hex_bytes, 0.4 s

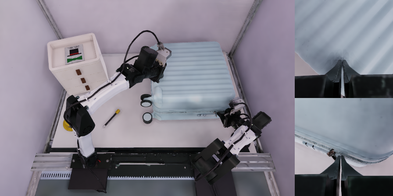R 337 838 410, -39 34 86, 91 2 41, 0. L 43 705 562, 59 56 58, 71 -2 -70, 0. Camera 971, -3 85 52, 100 4 0

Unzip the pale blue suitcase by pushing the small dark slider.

8067C181A800800800FFF800800800800800800FFF
